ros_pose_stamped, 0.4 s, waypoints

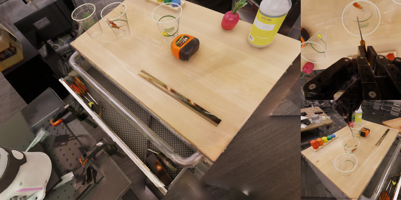R 560 172 233, 22 -17 -96, 21 97 -12, 11. Camera 320 -372 451, 20 46 -86, 71 -68 -20
pose: {position: {x: 0.5598, y: 0.1722, z: 0.2335}, orientation: {x: 0.098, y: 0.985, z: -0.073, w: 0.121}}
gripper: {position: 0.0107}

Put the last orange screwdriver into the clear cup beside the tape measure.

pose: {position: {x: 0.6001, y: 0.1927, z: 0.2184}, orientation: {x: -0.163, y: 0.984, z: -0.020, w: 0.070}}
gripper: {position: 0.0000}
